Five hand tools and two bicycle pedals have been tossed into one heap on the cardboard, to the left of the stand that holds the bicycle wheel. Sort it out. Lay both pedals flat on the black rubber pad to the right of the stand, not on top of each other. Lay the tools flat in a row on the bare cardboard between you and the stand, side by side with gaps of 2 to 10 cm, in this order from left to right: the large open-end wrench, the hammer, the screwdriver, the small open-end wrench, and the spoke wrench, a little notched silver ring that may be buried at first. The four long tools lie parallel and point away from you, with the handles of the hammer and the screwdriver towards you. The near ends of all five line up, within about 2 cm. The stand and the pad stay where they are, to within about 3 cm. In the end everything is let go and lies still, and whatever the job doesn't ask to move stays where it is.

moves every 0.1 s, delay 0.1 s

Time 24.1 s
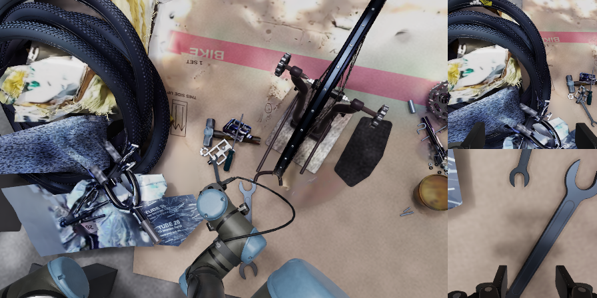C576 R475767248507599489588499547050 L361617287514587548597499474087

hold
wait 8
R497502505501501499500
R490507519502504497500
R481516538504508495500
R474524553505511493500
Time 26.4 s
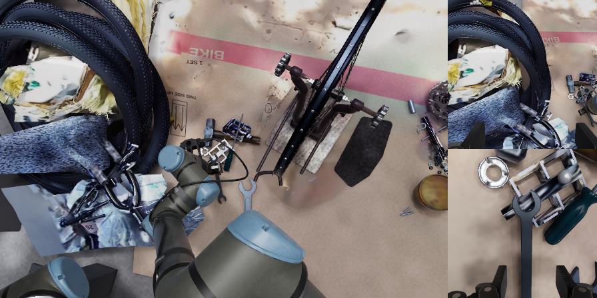C576 R455785290523597500596477516050 L361617287514587548597499474087

R501502499
R501502499
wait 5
R500506499500500500520
R501512497499500501520
R501516496499500501518
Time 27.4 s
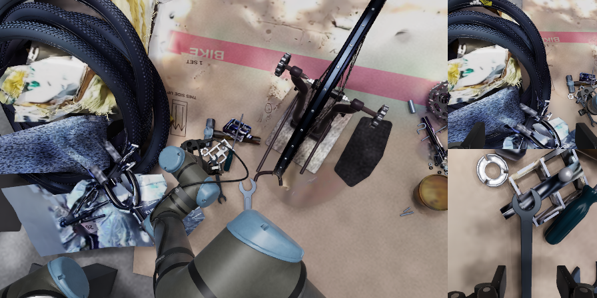C576 R456787289524597500596477516058 L361617287514587548597499474087

R501514497499500501505
R502513499
R502513500
R503513501
R503512501
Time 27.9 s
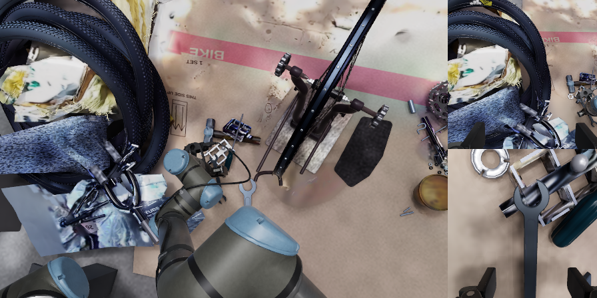C576 R457793288523597499596478516070 L361617287514587548597499474087

R502509501
R501508501
R501508501
R501505501
R501503501
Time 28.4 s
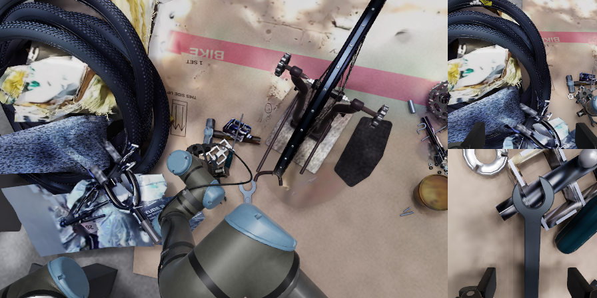C576 R458798288523597499596478516070 L361617287514587548597499474087

R501503501
R501503501500500501460
R500501501500500501460
R500499501500500500460
R500499500500500500460
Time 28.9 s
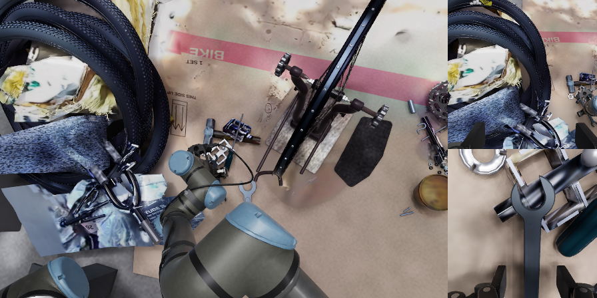C576 R458799288522597499596478516043 L361617287514587548597499474087

R500499500500500500465
R499499500501500500474
R499499501500500500485
R499499501500500500485
R499499500500500500485
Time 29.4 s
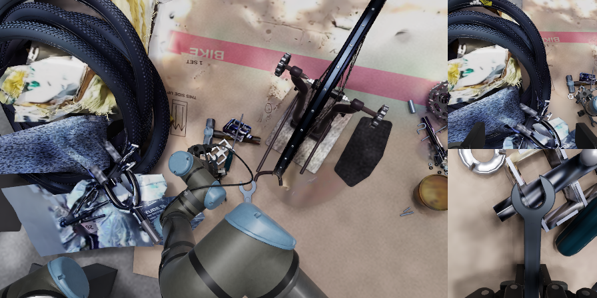C576 R458799288523597499596478516016 L361617287514587548597499474087

hold
hold
hold
hold
R500495501
R500491501
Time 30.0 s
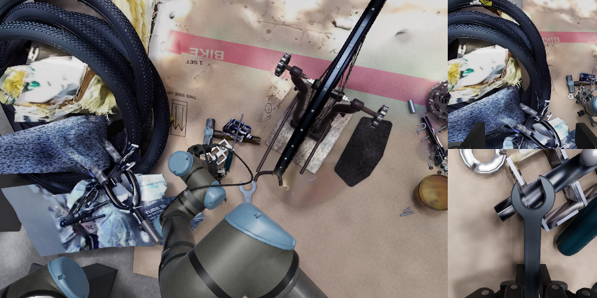C576 R458799288523597500596478516016 L361617287514587548597499474087

R500486500
R501485499
R501486499
R501492499
R501498500
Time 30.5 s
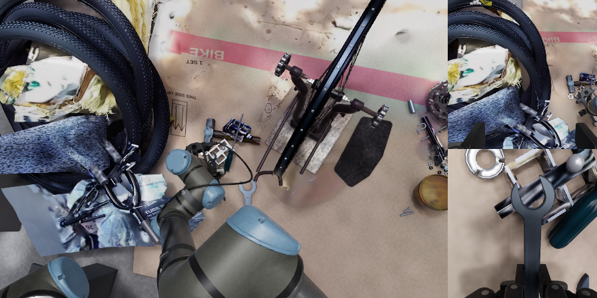C576 R458793288523597500596478516016 L361617287514587548597499474087

R501500499
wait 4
R502499496499499500490
R508496487498496501490
R516491473496492502490
R524485458495489504490
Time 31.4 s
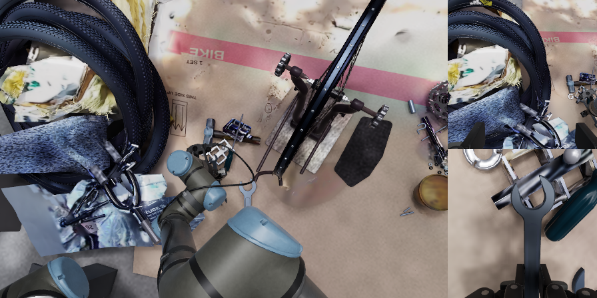C576 R460792285522597499596478519015 L361617287514587548597499474087

R531480446494486504490
R538476437493484505490
R543474431493482505490
R546472427492483506490
R546472427493483506490
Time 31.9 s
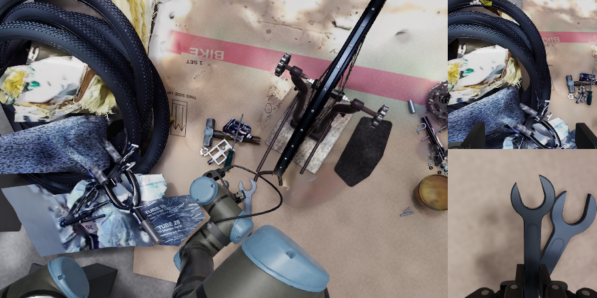C576 R477782258516598493589488543015 L361617287514587548597499474087

R543473432494485506490
R539476441495486505490
R531481454496490504490
R519488471497493502490
R508495487499497501490
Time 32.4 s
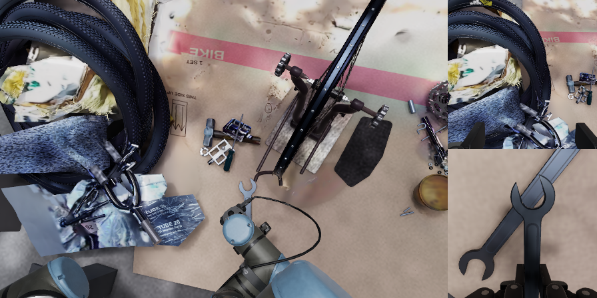C576 R495771231511599487579499562015 L361617287514587548597499474087

R501499497
hold
hold
hold
R507503502500502500490
R527511507500508500490
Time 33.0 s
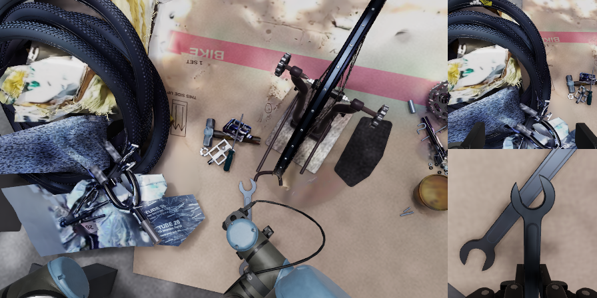C576 R496770229511599487578500563015 L361617287514587548597499474087

R556522511500517500490
R582532510500524500490
R599537502500529500490
R605539489499531500490
R602538477499530500490
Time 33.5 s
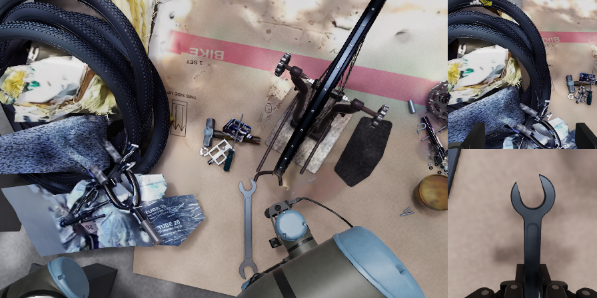C576 R527782232506599485594500535016 L361617287514587548597499474087

R588533469499527500490
R568526469500522500490
R542516476500515500490
R519508488500507500490
R505502496
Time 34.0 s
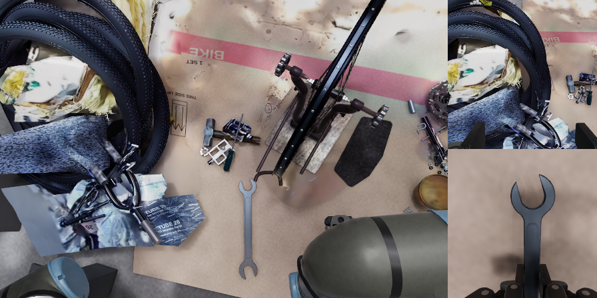C576 R559794222500599483600500501016 L361617287514587548597499474087

hold
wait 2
R500506499
R500510499
R500512499
R500507500
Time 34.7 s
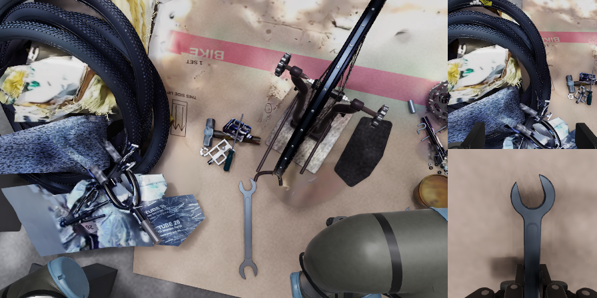C576 R560796221499599483600500500015 L361617287514587548597499474087

R500506500
R500506500
R500507499
R500506500
R500503500500500499522
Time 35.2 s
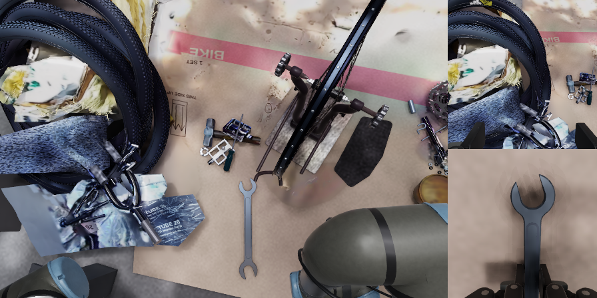C576 R560799221499599483600500500015 L361617287514587548597499474087

R500501500500500499522
R500500500500500499522
R500500500500500500511
hold
hold
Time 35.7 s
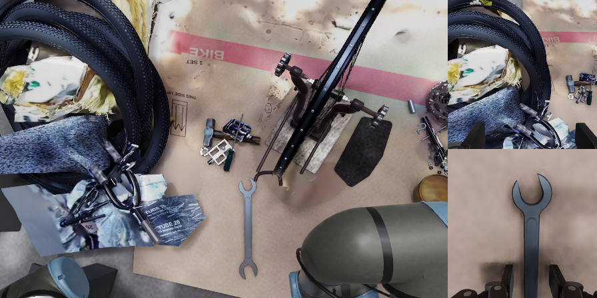C576 R560800221500599483600500500037 L361617287514587548597499474087

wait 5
R500498500
R500496500
R500490501500500500506
R500486501500500500506
R500483502500500500505
R500486501
R500492501
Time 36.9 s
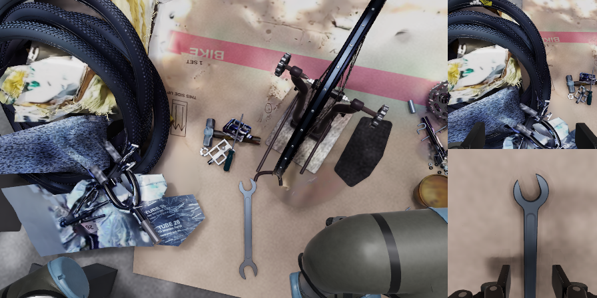C576 R560795221500599483600500500043 L361617287514587548597499474087

R500497500
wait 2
R495498503500499500500
R483494510500494500500
R464487520500488500500
R444481527501481500500
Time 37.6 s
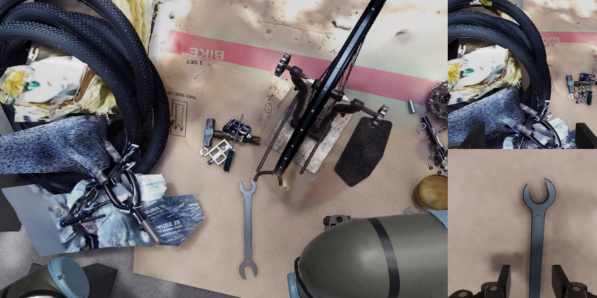C576 R556792223501598483600500504043 L361617287514587548597499474087

R428476528501477500500
R416473524500474500500
R410469517500474500500
R408468507500474500500
R413470497501475500500
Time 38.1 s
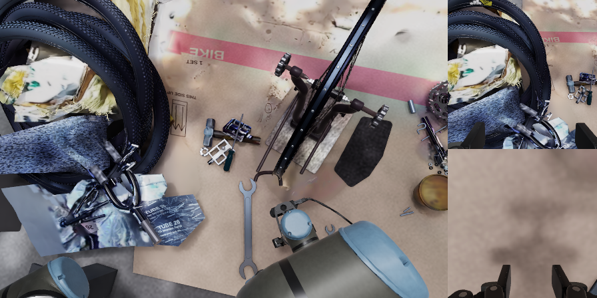C576 R521781233507598484591500540043 L361617287514587548597499474087

R423474491500478500500
R441479489500483500500
R462486492500489500500
R483493496500495501500
R495498499
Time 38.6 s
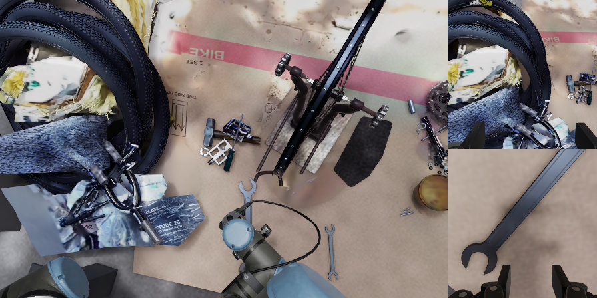C576 R494771229512598487577500564043 L361617287514587548597499474087

hold
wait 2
R499500504501501499500
R495503513503504498500
R491507527505509496500
R486511540507514494500
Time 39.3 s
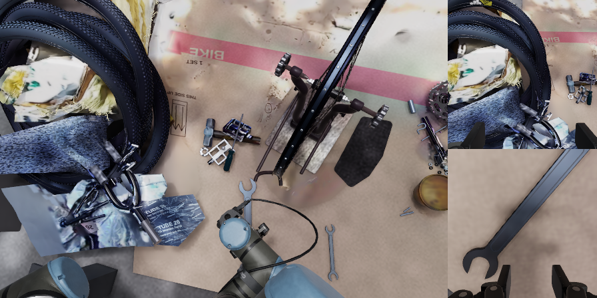C576 R492771232512599489578498562043 L361617287514587548597499474087

R484513553509518492500
R481514562511520491500
R480514569513523491500
R479513574515525491500
R480512577516527492500
